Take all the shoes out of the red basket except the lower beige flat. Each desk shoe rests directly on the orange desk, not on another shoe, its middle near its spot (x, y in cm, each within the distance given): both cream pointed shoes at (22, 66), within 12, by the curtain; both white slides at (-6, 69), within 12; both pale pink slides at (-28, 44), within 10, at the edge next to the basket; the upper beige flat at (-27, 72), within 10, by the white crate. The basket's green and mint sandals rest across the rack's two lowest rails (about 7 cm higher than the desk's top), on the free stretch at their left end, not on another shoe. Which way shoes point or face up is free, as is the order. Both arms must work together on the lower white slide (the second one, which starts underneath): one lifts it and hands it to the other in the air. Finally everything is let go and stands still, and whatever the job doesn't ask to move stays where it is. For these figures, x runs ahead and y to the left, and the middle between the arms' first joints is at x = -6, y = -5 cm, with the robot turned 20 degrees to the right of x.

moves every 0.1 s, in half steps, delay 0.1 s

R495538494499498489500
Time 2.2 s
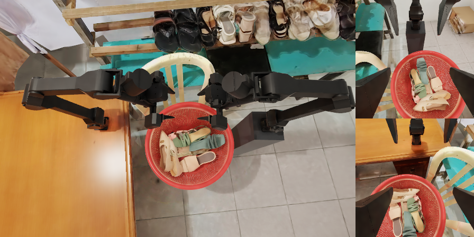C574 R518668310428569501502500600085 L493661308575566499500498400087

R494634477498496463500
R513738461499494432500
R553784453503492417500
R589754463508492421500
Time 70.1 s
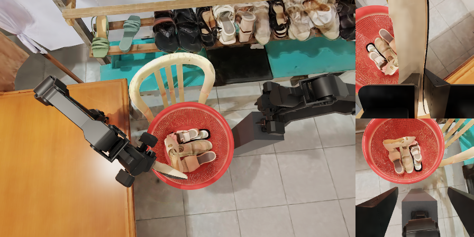C574 R575682308460592502504499600070 L466688252532591473441497419002

L409520381507588481499
L391522385506590480499
L376524390503594479499
L360524398502596477499
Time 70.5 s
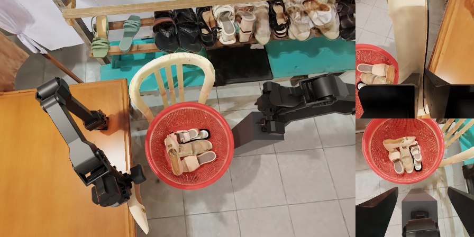C574 R575682308460592502504499600070 L441693227520588457403511478002

L343524410500598476499
L330522424497600475499
L318524441494600474499
L308522461492600473499
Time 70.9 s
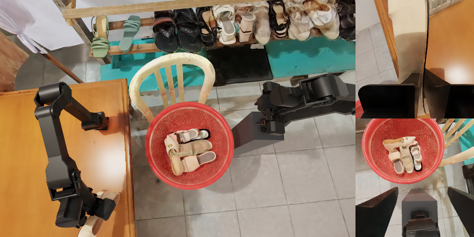C574 R575682308460592502504499600070 L412697215503585448411526537002

L304522481487600473499
L299522503486600474499
L299524523484600474499
L302522544480598476499
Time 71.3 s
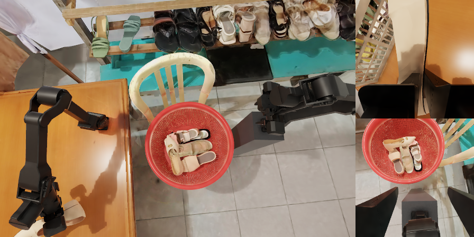C574 R575682308460592502504499600070 L369703217476581446469546583002

L309520564476596478499
L320520583476592481499
L332520598475590483499
L345520612474588486499
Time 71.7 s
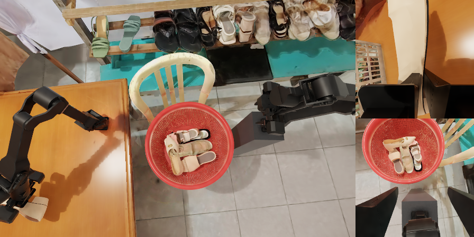C574 R575682308460592502504499600070 L339707231456577454523559578002

L360518620471584489499
L377516630472580491499
L392516634472576493499
L408516635473570495499
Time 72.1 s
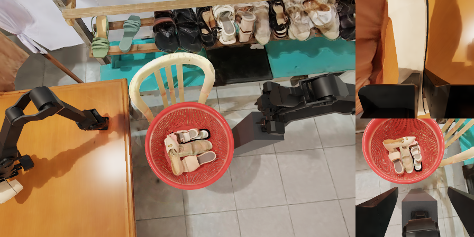C574 R575682308460592502504499600070 L313711259437573473564568535002

L424514630475564498499
L439512625476560500499
L453510617478554501499
L462510608480548500499
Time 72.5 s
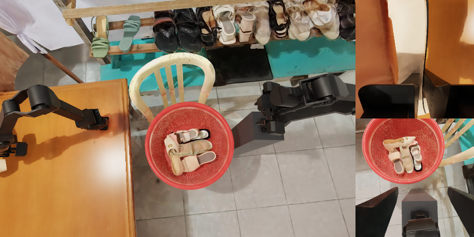C574 R575682308460592502504499600070 L303713279430570487571571499002

L471510595483542501499
L480506580486536502499
L487506563488528503499
L492504545493518503499
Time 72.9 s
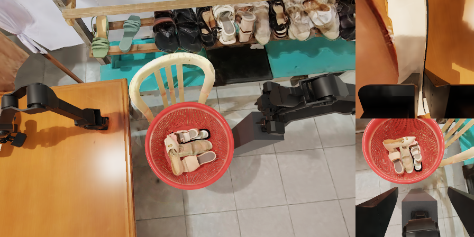C574 R575682308460592502504499600070 L298715296427568499565571473002

L497504526496510500499
L499502512
hold
hold
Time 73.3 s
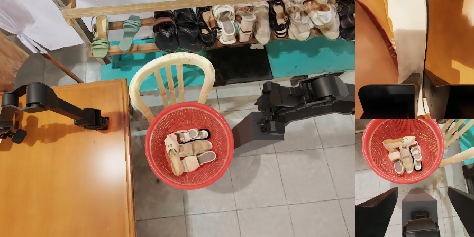C574 R575682308460592502504499600070 L298715298427568501565570471002

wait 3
L500512500
L500526500502502499499
L502532499
L502526499
